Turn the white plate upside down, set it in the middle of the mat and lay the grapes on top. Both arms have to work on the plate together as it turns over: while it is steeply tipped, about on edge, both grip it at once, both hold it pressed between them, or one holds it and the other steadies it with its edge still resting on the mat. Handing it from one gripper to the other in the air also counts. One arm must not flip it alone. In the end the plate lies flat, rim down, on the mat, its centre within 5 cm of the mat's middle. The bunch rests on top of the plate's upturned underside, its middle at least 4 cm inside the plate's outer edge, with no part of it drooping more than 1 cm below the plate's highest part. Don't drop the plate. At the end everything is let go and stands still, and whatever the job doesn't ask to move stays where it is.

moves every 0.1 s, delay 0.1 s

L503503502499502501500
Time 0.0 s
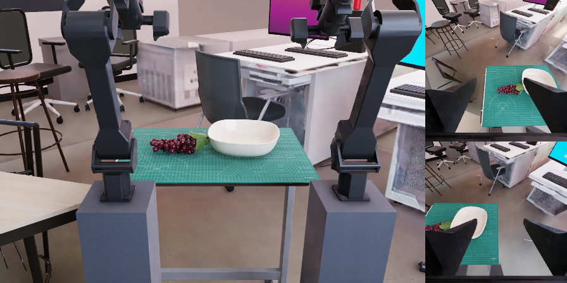C522 R571543523502564577600499498086 L448537523501561579600500498087

L512510508497507505500
L525521516494513511500
L538532521491520516500
L550542522489526520500
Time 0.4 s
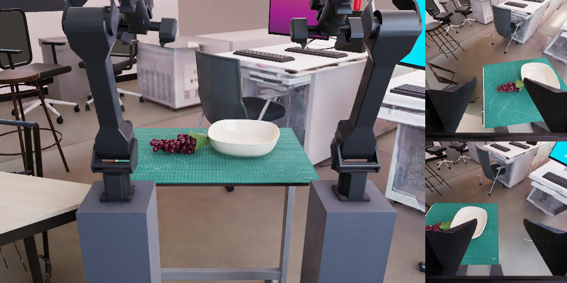C522 R571543522502564577600499498086 L457545528506568573598512481087

L562551520488531523500
L571559514488535525500
L576564505489539527500
L576566496490540527500
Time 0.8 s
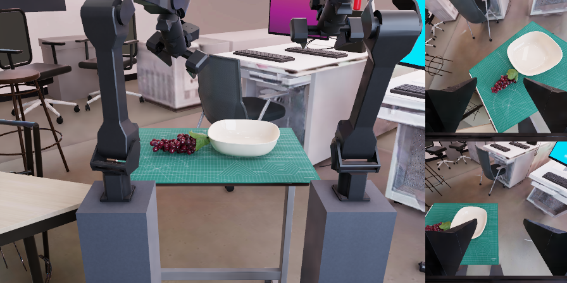C522 R571543522502564577600499498086 L483568533512582556569533436087

L573567487491540527500
L567565479493539525500
L558559475494536522500
L546550475495530518500
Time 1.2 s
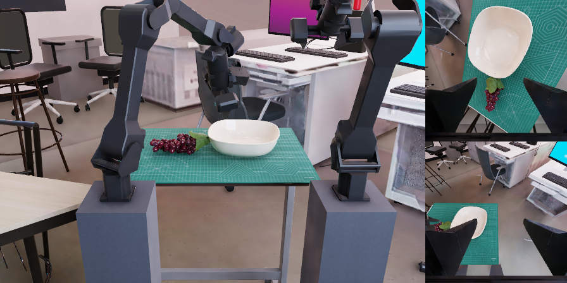C522 R571543522502564577600499498086 L510594525509591540511539409087

L533537479497523514500
L519522487499513508500
L507509495499505503500
hold
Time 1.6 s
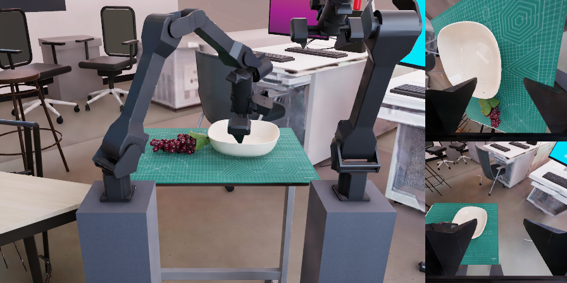C522 R571543522502564577600499498086 L519604519504593535486536408087

hold
hold
hold
hold
L501505503500500500460
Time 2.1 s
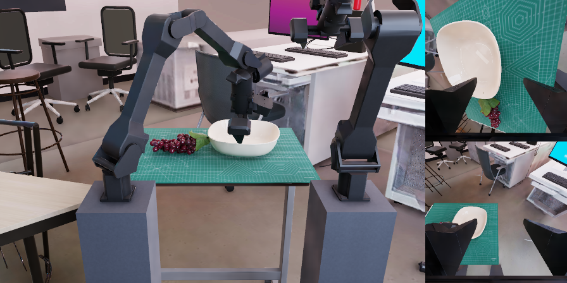C522 R571543522502564577600499498086 L518604519504594535486535407087

L501510505501500500460
L501513506501500500460
L501514505500500500481
L501513505
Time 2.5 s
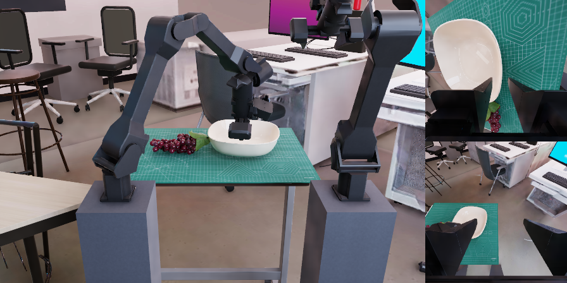C522 R571543522502564577600499498086 L519610521504593535487536408032

L501512505
L501510505
L501509504
L501507503
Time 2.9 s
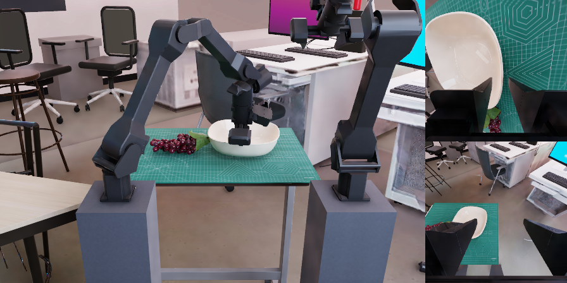C522 R571543522502564577600499498086 L519613522504593536486536408030

L500507503
L501507502
L501507502
L501506503
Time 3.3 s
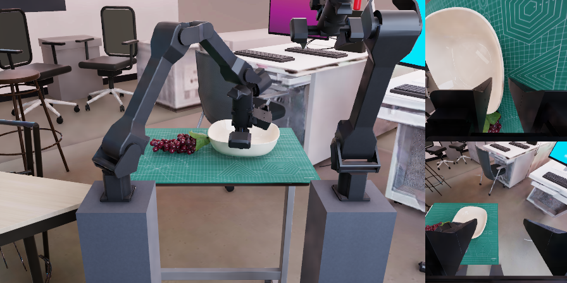C522 R571543522502564577600499498086 L519616523504593536486536408030

L501505502
L501504502
L500504502
L501505502
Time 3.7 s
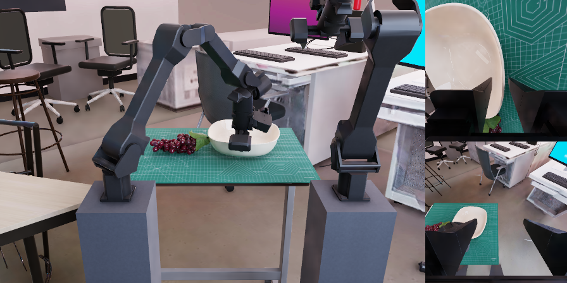C522 R571543522502564577600499498086 L519618524504593536486536408030

L500504501
L500504502
L501504502
L501505501
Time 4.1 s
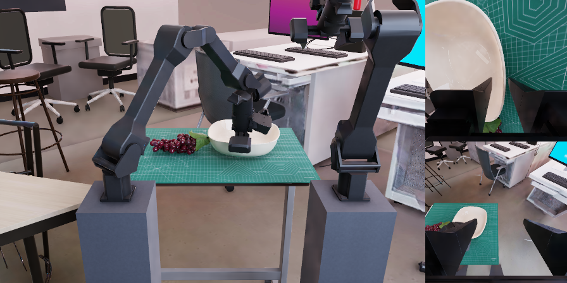C522 R571543522502564577600499498086 L519620525504593535486536408030

L500504502
L500504502
L500504501
L500503501
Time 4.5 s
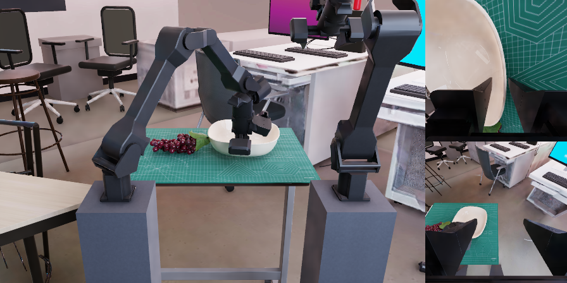C522 R571543522502564577600499498086 L519622526504593535487536408030

hold
hold
hold
hold
L500500500500500500471
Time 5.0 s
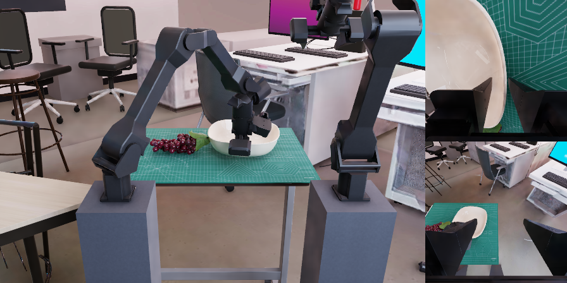C522 R571543522502564577600499498086 L519622526504593535486536408023

L500501500500500500471
L500500500500500500484
hold
hold
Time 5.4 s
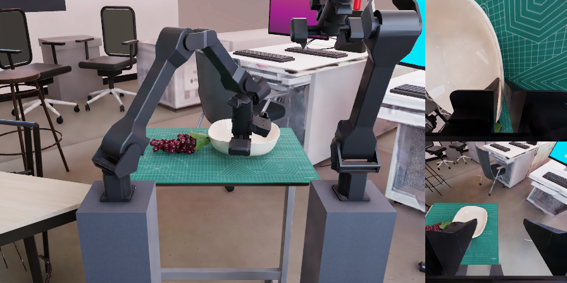C522 R571543522502564577600499498086 L519622526504593535487536408004

hold
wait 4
R495501502501501503460 L502494501
R489501504502503506460 L504489501501502500497
R487501506502504508473 L505485501502503500497
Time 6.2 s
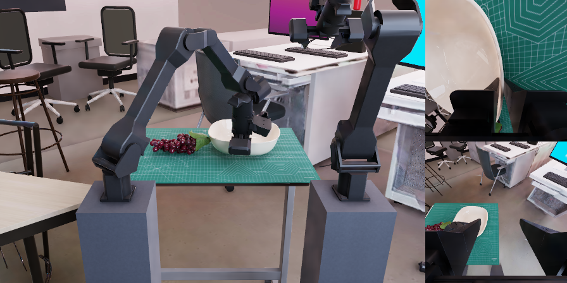C522 R569543523500563577600503498050 L520621526504594535486535408004

R487501506502504508494 L506485502502503499497
R488502505502504508509 L505484504503504499497
R487501505502503507500 L503483505504505499497
R487502506502503508500 L499483506506507499497
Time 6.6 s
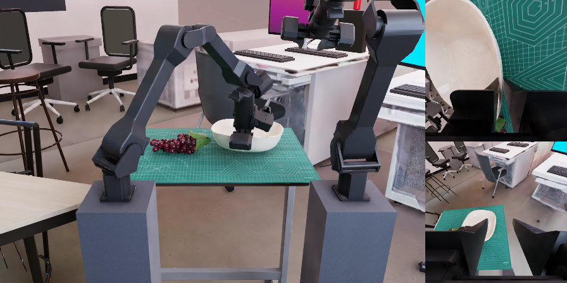C522 R564544525498561579599513492045 L521616526506593537480537409004

R487502506502504508500 L497483507507508499497
R487502505501504508500 L495484508508509500497
R487501505501504508500 L495485508509509500497
R487501506502503508500 L494486509509509500497
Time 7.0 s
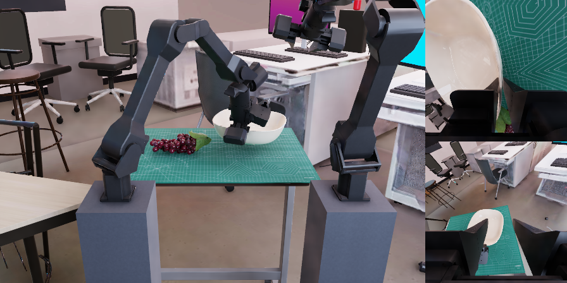C522 R558545528495559580596525487045 L519611529512589545468546417004

R487501506502504508500 L493486509510509501497
R487501506502504509500 L492486509510509501497
R488501506501504509500 L492487509510509501497
R487502506501503509500 L492487509511509502497
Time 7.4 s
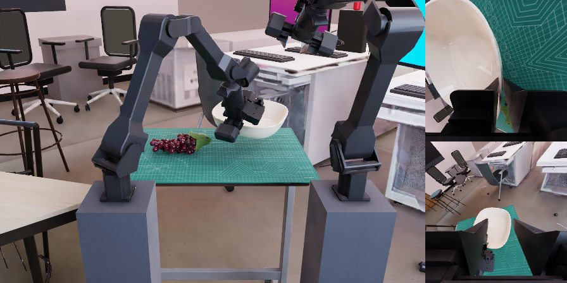C522 R553545530493557582592535483045 L516607531517584552458554427004

R487501505502503508500 L492487509512509503497
R487501505502504508500 L491486509512508503497
R487501505501504509500 L491486509511508502497
R488502506501504509500 L491487510511507503497
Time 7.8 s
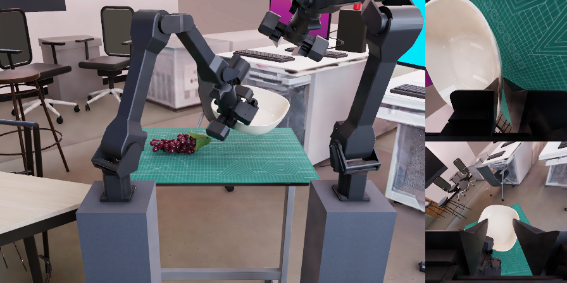C522 R548546532491555583587545479045 L512604534521576561447561442004

R487501506501504509500 L491487510512507504497
R487502506501504509500 L491487509513507504497
R487501505501504509500 L491487509513507504497
R487501505501503510500 L490487509513506505497
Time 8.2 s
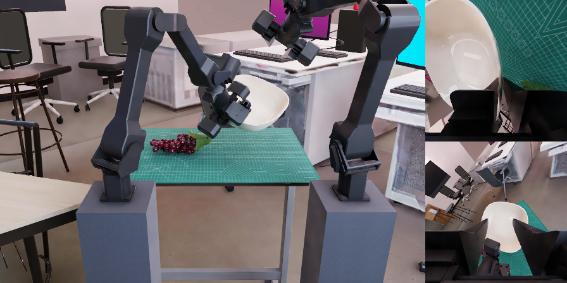C522 R543546534489552585579556476045 L508600538523568570437565458004

R488501506501504510500 L491487509512506505497
R487502506501504509500 L491487509512506505497
R486501505501503509500 L491487509513506505497
R487501505500503510500 L490487509513506506497
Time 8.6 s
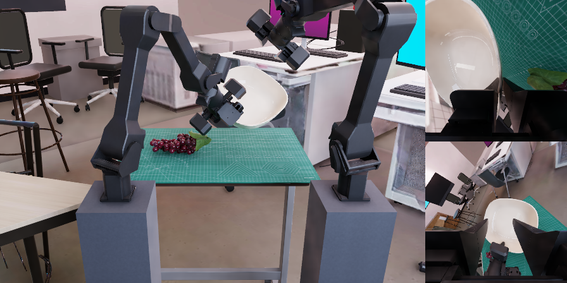C522 R537547536487550586570566472045 L504597541525558578429565474004

R487502505500504510500 L490487508513505507497
R487502506501504510500 L490487508513504507497
R486501506501504510500 L490487509513504507497
R487501506500503510500 L490487509513503507497
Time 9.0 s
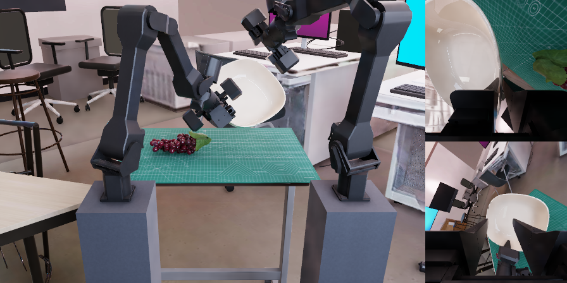C522 R531548539485547587558575469045 L500593544525546585420560492004

R487501505500503509500 L490488509514503507497
R487501505501504510500 L490488508514502508497
R487501506501504510500 L489487508513502508497
R487501506500504510500 L489487508513502508497
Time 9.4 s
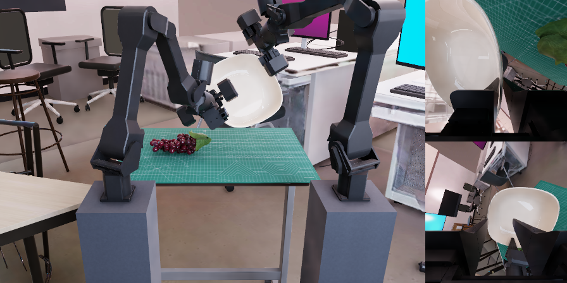C522 R527548541484545588547582467045 L496590547525535590414551504004

R488500505500503510500 L490488508513501508497
R493500503500502507500 L495491505508501505497
R493500503501502506500 L495492505507500505497
R492501504500502506500 L494491506508500506497
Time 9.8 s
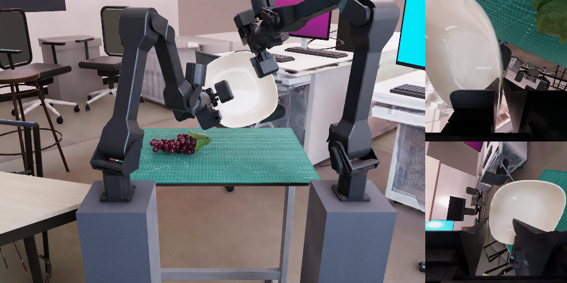C522 R523549543483543589536586465045 L493588550523525594409541512004

R491501504500502506500 L493490506509500506497
R492500504500502506500 L494492505508500505497
R493499503500502506500 L494492504508500504497
R493499503500502506500 L494492504507499504497
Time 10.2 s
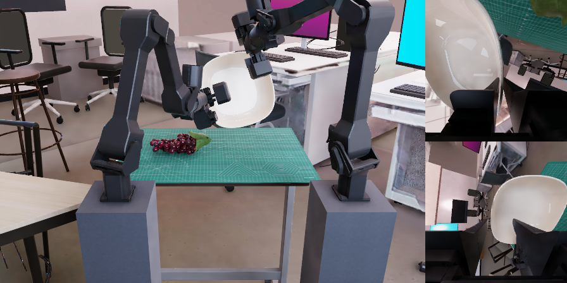C522 R520549544482542589530589464045 L490586551522518596407533515004

R494499502501502505500 L495492504506499504497
R494500502501502504500 L496492504506499504497
R495500502500501504500 L496492504506499503497
R496501502500501504500 L496493503506499503497
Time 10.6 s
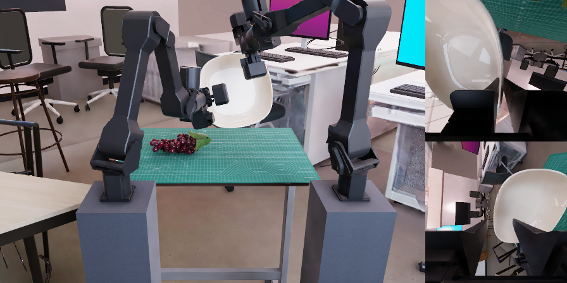C522 R518550545482540590523590464045 L489584552521513597405526517004

R496499503500501504500 L496493503505499503497
R495500502500501504500 L496493503505500503497
R496501502500501503500 L497494503504500502497
R496500502500501503500 L496493503505499502497
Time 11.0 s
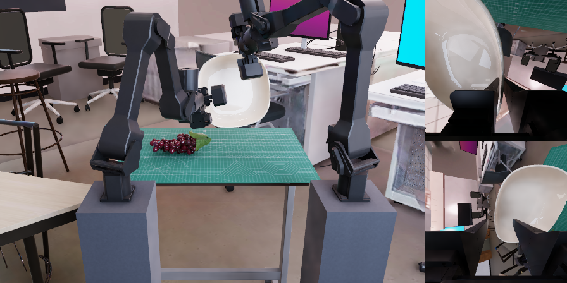C522 R516550545481540590518591464045 L487583554520509598404520517004

R496500502500502503500 L497492503505499502497
R496499502500501504500 L497493503505499503497
R496500502500501504500 L496493503505499503497
R496500502500501504500 L496493503505499503497
